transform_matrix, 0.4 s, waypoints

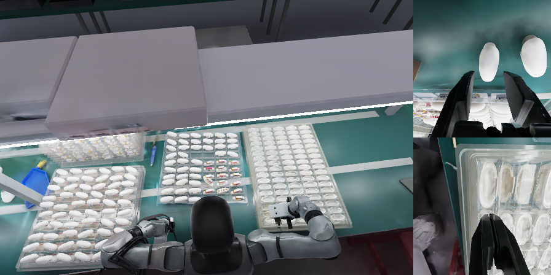R 131 -297 125, 1 16 -99, 100 -6 0, 0. L 166 198 47, 31 -8 -95, 22 98 -1, 35. Camera -89 20 1079, 57 -3 -82, -9 -100 -3
right matrix: 0.055 0.998 0.008 0.131 0.985 -0.055 0.161 -0.297 0.161 -0.001 -0.987 0.125; gripper: 0.000
left matrix: -0.926 0.221 0.306 0.166 0.207 0.975 -0.077 0.198 -0.316 -0.008 -0.949 0.047; gripper: 0.035

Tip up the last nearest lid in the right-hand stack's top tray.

right matrix: 0.054 0.999 0.007 0.131 0.985 -0.055 0.162 -0.296 0.162 -0.002 -0.987 0.125
left matrix: -0.930 0.218 0.296 0.165 0.201 0.976 -0.085 0.197 -0.308 -0.020 -0.951 0.076; gripper: 0.036
